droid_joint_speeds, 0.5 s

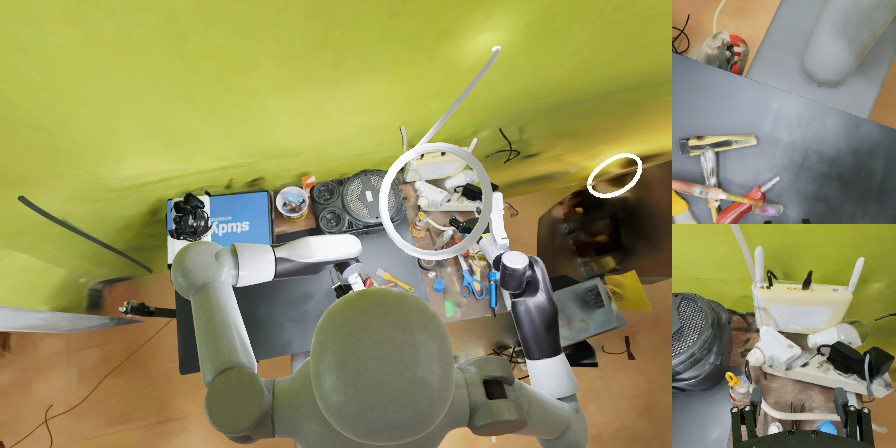R joints -18 44 15 -119 51 46 -4, 458 -332 212, 81 14 -57, 16 -99 -2, 69. L joints -81 17 113 -93 -4 13 -62, 287 1 69, -16 -8 -98, -47 88 0, 28. Camera 33 40 1360, 34 0 -94, -6 -100 -2

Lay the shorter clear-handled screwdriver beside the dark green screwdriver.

[0.00, 0.00, 0.00, 0.00, 0.00, 0.00, 0.00, 0.00, 0.05, -0.31, -0.04, 0.25, -0.10, 0.15, 0.00, 0.58]
